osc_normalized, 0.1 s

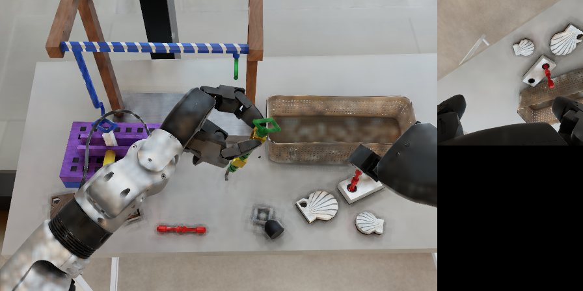R 313 -210 141, 21 -22 -95, 50 86 -8, 95, tips -29 42 124, -28 152 116, -53 60 56. L 354 -16 185, -8 -94 -33, 98 -13 14, 16, tips 1 71 126, 1 94 129, 42 40 58. Camera -3 -1 702, 55 5 -83, 6 -100 -2

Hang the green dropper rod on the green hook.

[0.000, 0.000, 0.000, 0.000, 0.000, 0.000, -1.00, 0.000, 0.000, 0.000, 0.000, 0.000, 0.000, 0.000, 0.000, 0.000, 0.003, 0.034, 0.045, -0.097, 0.037, 0.037, 1.00, 0.000, 0.000, 0.000, 0.000, 0.000, 0.000, 0.000, 0.000, 0.000]
